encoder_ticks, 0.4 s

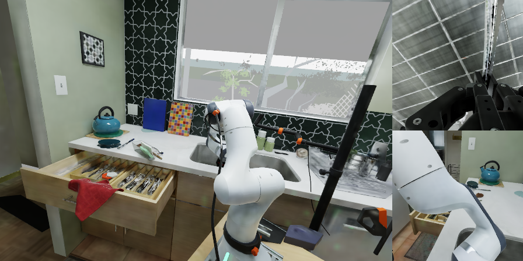R joints -34 36 -18 -117 57 151 -102, 382 -473 -172, 27 1 -96, -4 100 0, 10. Camera -120 500 484, 58 -77 -27, -77 -62 11
1665,2460,1841,719,2700,3761,887,10

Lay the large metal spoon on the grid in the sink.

1654,2493,1854,744,2713,3769,876,0
